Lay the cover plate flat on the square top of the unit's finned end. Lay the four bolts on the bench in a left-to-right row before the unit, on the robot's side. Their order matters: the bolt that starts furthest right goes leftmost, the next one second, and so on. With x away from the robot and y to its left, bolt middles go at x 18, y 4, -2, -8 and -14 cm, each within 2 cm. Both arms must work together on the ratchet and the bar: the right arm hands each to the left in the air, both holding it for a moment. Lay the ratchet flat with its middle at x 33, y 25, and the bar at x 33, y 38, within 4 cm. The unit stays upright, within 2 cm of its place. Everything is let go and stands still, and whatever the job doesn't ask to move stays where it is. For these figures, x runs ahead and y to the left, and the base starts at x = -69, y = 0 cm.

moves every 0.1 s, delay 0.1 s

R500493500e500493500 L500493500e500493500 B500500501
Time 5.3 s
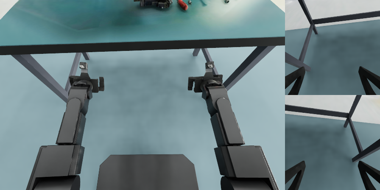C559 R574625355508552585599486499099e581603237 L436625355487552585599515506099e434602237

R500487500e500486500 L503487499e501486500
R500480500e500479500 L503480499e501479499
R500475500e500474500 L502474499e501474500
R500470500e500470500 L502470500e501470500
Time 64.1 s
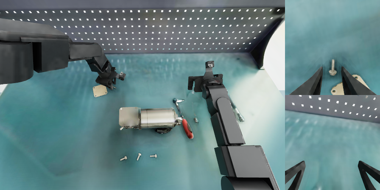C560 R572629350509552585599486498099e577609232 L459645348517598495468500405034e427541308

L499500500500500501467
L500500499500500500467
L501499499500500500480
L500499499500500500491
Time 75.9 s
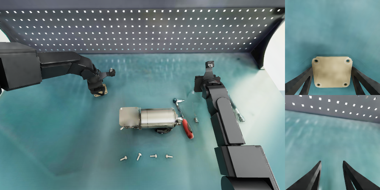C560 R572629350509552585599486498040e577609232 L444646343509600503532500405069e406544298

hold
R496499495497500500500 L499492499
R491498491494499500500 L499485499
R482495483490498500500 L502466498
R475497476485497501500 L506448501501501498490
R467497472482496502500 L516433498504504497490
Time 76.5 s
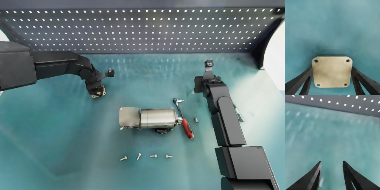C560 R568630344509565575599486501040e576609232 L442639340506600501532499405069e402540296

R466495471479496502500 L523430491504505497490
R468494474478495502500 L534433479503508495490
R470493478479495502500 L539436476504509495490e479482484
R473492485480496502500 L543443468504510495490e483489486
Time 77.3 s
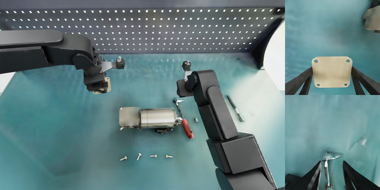C560 R540627327490596527598506518040e582600250 L463604318507599508518506402069e392530290

R517514472463495488500e573387608 L553483449507511498490
R516518470460496488500e535402590 L554495444505512498490
R520513479463497488500e511418573 L550504443504512499490
R523505499473497489500 L538510452502509500490
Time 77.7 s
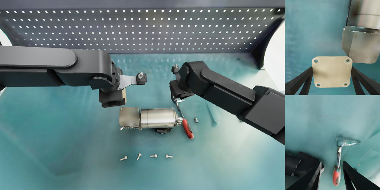C560 R539630315495597478596511525040e602573280 L481602302507598519509518402069e401535296

R513503506479498494500 L530511462501508500490e537513521
R506508503483499496500 L515510480501504500490e525499515
R504511506488498496500e479480524 L507508492501504500490
R502509507494500498500 L502505502
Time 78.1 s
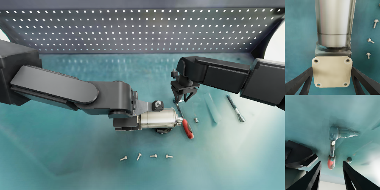C560 R541633314498588453596515525040e599559293 L488609291508598518502518402069e411541301

R507510511500501497500 L501506504
R504506507 L500505504e505493504
R501503504e496493506 L500502503e505492505
R500501503e496493506 L500499503
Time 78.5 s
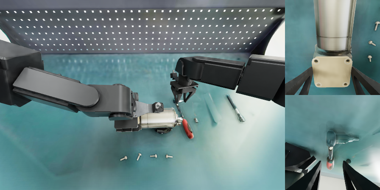C560 R543636316499588452596514524040e596557295 L488610291509598520502519402069e412541302

R501498504 L500499503
R500496507 L500499503
R500496507 L500499503
R500497506 L500499503
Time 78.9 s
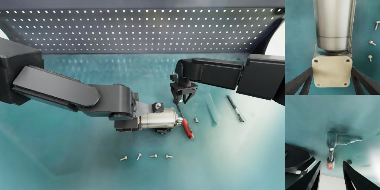C560 R543636316500588452596514524040e596556296 L489610291509598519502519402069e412540302

R500498504 L500499503
L500499503
L500499503
L500499503
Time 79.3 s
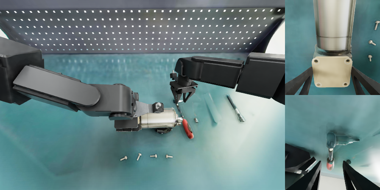C560 R543635317500588452596513524040e595556296 L489610291509598519502519402069e412540303

L500499503
L500499502
L500499502
hold
R500506497500502500500 L500499502500500500516
R499512494500503500500 L500499501500500500516
R499515490 L500500501500499500515
R498519485498502500500e494499503 L501499496e505493504
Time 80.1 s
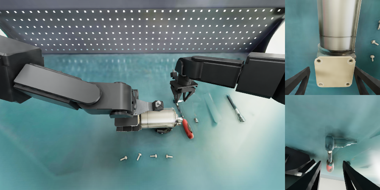C560 R543637318499589455597512523040e595556297 L488610293508598520503520402083e413539303

R499519484e493497505 L500493494e504488505
R504515487498499497500 L500487493
R501508496 L500477490
R499508494 L500469487499503499500
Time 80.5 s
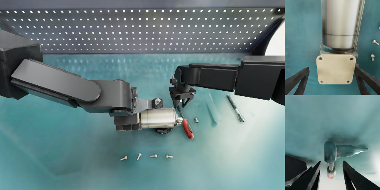C560 R542643314499589454597512521040e593556298 L487607293506598519504519402084e413535304

R499507493e495495504 L501472489500503498500
R500505492e495492506 L502478491501502497500e502479503
R503502497 L500489492e502485503
L498494492500503500500
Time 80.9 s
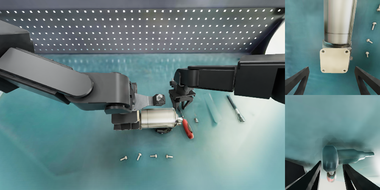C560 R543645313500589454597511521040e592555299 L487599293508597522505521402084e413530305

L500499490498503500500
R499500497 L501499490498503500500
R499500497 L501499490498502499500
R500500498 L501499491
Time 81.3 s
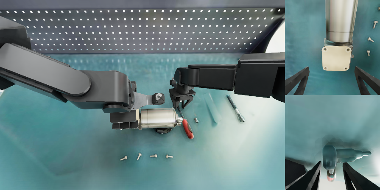C560 R542644313499589454597512520040e592554299 L487599292508597521504521402084e413528305

R500500498 L500499492
L499500495
L500500497
hold
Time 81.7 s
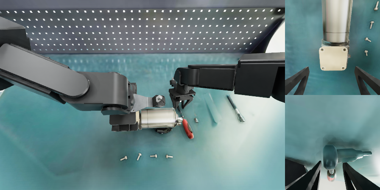C560 R542644313499588453597512520040e592554299 L488599291509598520503520402084e414528305

hold
hold
hold
R501500500500500500460 L500499500500500500472
R500500500500500500460 L500499500500500500472
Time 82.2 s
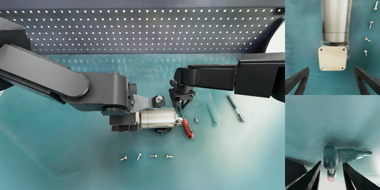C560 R542644313499588453597512520026e592554299 L488599290509598520503520402073e414528305

R500500499500500500474 L500499500500500500483
R501499500500500500490
R501499500500500500490
R500499500500500500490
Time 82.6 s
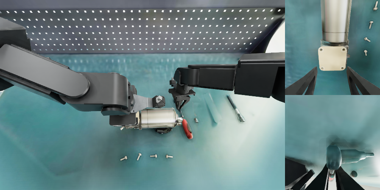C560 R542644313499588453597513521011e592554299 L488599290509598520503520402054e414528305

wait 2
R500491500 L503497502502500500500
R500483500 L505495504504500499500
R502476506501501503490 L512490508507501497500
R505471517502503505490 L516486511509501496500e518488509
R511469536505509511490e521475498 L521483516513501495500e524486512
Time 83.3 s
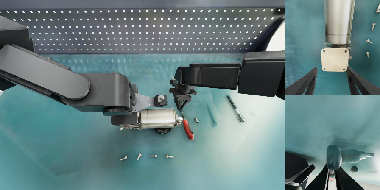C560 R543639313496588453597514519011e595551298 L491597292511596526505525403054e417528307

R512468549508514516490e525477494 L522480520517502496500
R519467564511519515490 L522483520517501495500
R519467567510523517490 L523484522518501494500
R512468564510523518490 L521488525518500495500
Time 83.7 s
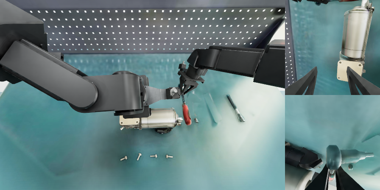C560 R546628331465587465593537501011e603546296 L500589300520586548507547412054e425526310

R508469560510523517490 L520490528518500495500
R505472550509523517490 L517494531518499495500
R503474543509523518490e511519484 L516496532519498495500
R501478531507522518490e513528478 L514500530519498496500
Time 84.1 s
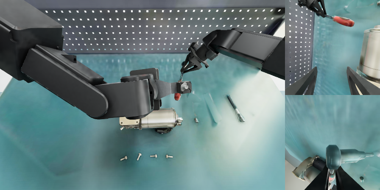C560 R545615352438578492578561483011e608548292 L508584310528568568512568427054e432528312

R496479524507523518490 L514504528518499496500e504527498
R493474514507522518490 L512507528517499495500e496534495
R490468506508520519490e513534467 L509507531516496493500
R487467492508518519490e513544456 L505505533516496495500
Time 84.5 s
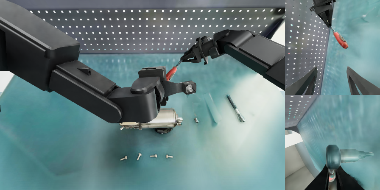C560 R544607361424561523553578467011e612559281 L514586318534547581518582445054e434538311

R485468482509519521490 L505506530515497497500e493529491
R483466472508514519490 L506509524509498499500e491529490
R489465470508511514490 L502511524502496498500
R495472477506508510490e496533462 L498503524503497500500
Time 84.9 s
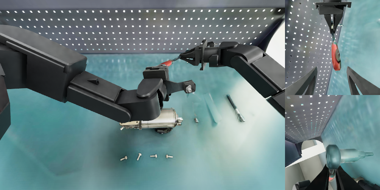C560 R540598354422540548524590464011e615573266 L518589325536536586521587455054e433546309

R494479481505504508490e489531471 L497499519503497500500
R492485492504502506490 L498498512e495504497
R492489495502499502490 L498497509e495504497
R498492500 L496499507
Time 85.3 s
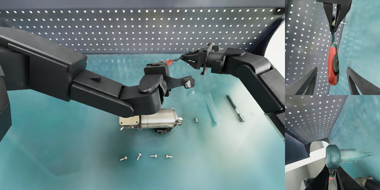C560 R539595349421535551518592465011e614580257 L518588328535535587522587457054e433547308

R498491501 L495501506
R498491502 L496500506
R498491502 L496500506
R499492502 L498499505
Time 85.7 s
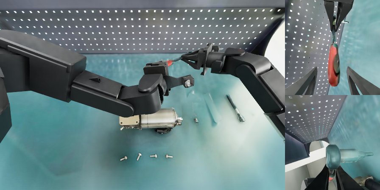C560 R539595348421534551518592466011e614580257 L517589329534534587522588457054e432548308

R499493502 L499499503
R499495502 L499498502
R499496501 L500499501
R499497501
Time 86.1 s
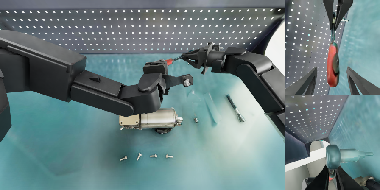C560 R539593349421534552518593467011e614580257 L517589330534534588522588458054e432548308

hold
hold
hold
hold
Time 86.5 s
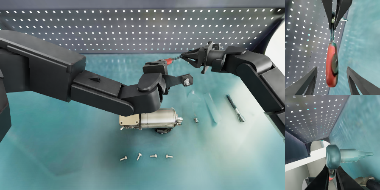C560 R539593349421533552518593467011e614580258 L517589330534534588522588458054e432548308

hold
L502503507
L503506514
L503509519
L504508518
L507507515
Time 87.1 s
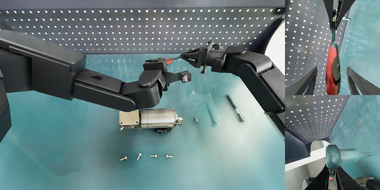C560 R539593349421533552518593467011e614580258 L518591336534533588522588459054e432548308

L507506513
L505504507e502504499
L502502502e500504499
L502501498
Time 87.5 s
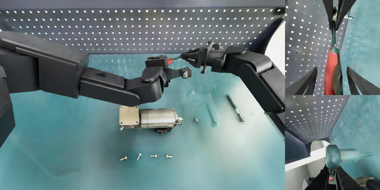C560 R539593349421533552518593467011e614580258 L519593339533533588522588458054e433549308

hold
hold
hold
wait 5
L500499500500500500460
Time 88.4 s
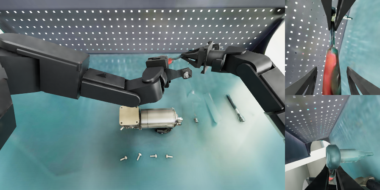C560 R539593349421533552518593467011e614580258 L520593339534533588522588458054e433549308

L500499500500500500460
L500499500500500500460
L500499500500500500473
L500499500500500500473
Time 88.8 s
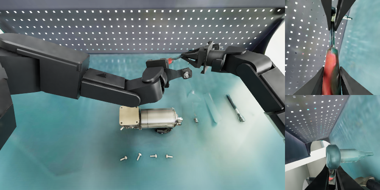C560 R539593349421533552518593467011e614580258 L520593339534533588522588458029e433549308

L500499500500500500473
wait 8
R500500500500500500530
R500500500500500500530
R500500500500500500525
R500502498500500500506
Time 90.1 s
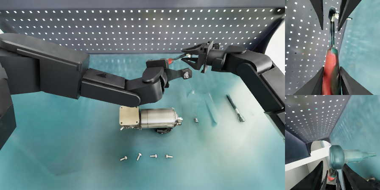C560 R539592349421533552517593468038e614580258 L520593339534534588522588458029e433549308

R500502498
R500503498
R500503498
R506500494
R512497491
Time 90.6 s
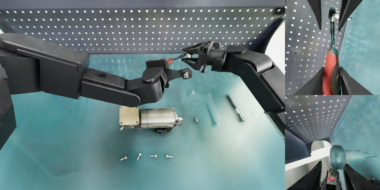C560 R539592349421532552517593468039e614581256 L520593339534534588522588458029e433549308

R523494483e507504478
R532493478499499498500e510504472
R538497478499495490500 L493498497499499499490
R541502479499489481500 L486498493498498498490
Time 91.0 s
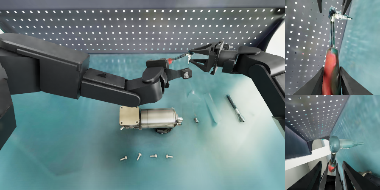C560 R548589342420535548521592468039e618579251 L519593339533534588522588458029e431549307

R549508481498487476500e531463494 L470497485495497495490
R547509483498486475500e525466497 L457497479493495494490
R543513485497487478500 L445498473490492492490
R551518487498487475500 L444497469489492489490e442509468
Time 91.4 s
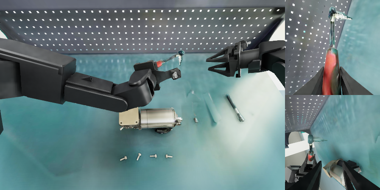C560 R565594334427561530555579474039e628567248 L504593333528539588532582453029e420550302

R555525488497488475500 L442500467487491488490e439511461
R553530487495488475500 L441504467486490487490
R550533488495488475500 L443508468487490487490
R551533489496488475500 L444510468488490487490
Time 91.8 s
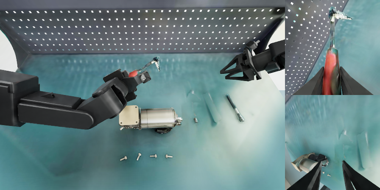C560 R583605329448584516583554486039e634555249 L481596322524550583552565445029e399553288

R550536489496488476500 L444517468487489487490
R549538490495488476500 L445519469488488487490
R546540491495489476500 L447523470490487487490e461496445
R543540492496489476500 L449526471490487487490e465494445
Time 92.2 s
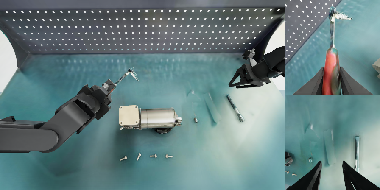C560 R601620325478597505598522503039e635552251 L460606310522560577572543446029e382552270

R533539493497491481500 L449530472490487488490
R523536496497493485500 L449529474492487489490
R512526499498496492500 L450532477493486489490
R504518500 L449538477493486490490
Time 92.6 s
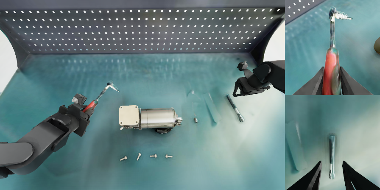C560 R610634323499600500599501514039e634553254 L443619298522566572588518456029e373549253

R504507501 L450540480494487492490
R504503499 L451539482494487493490
R503502499 L458534486495490495490
R503501499 L465528490498492498490
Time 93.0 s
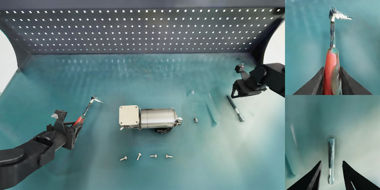C560 R610635323499600500599501513039e633554255 L428635290521570568595500470029e369547245

R503502499e501494504 L478520497500495500490
R502501499e501493504 L488517499
R503498500 L497512502
R504497501 L500511501
